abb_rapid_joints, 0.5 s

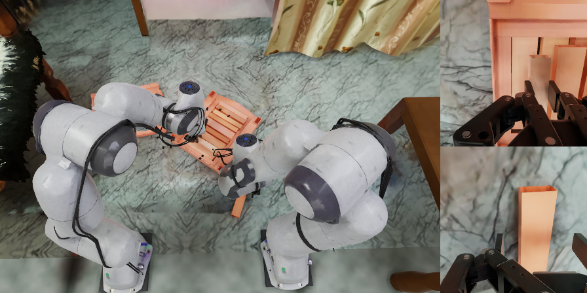R joints 11 -3 24 -171 15 156 -138, 209 -153 25, -20 -4 -98, -37 -92 11, 80. L joints -23 16 -8 -134 2 149 95, 448 35 71, -1 -1 -100, 80 -60 0, 22. Camera -129 -30 1114, 46 -3 -89, -3 -100 2
T_ROB_R: MoveAbsJ [11.2,-3.2,24.0,-171.1,15.0,156.1,-138.1], vmax, fine, tool0;
T_ROB_R: g_MoveTo 80.1;
T_ROB_L: MoveAbsJ [-22.8,15.7,-7.6,-133.6,1.5,149.4,94.7], vmax, fine, tool0;
T_ROB_L: g_MoveTo 22.4;

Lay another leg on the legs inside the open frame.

T_ROB_R: MoveAbsJ [11.2,-3.2,24.2,-171.0,15.2,156.1,-138.9], vmax, fine, tool0;
T_ROB_R: g_MoveTo 79.8;
T_ROB_L: MoveAbsJ [-24.2,18.6,-6.4,-132.2,3.6,151.0,92.9], vmax, fine, tool0;
T_ROB_L: g_MoveTo 0.0;
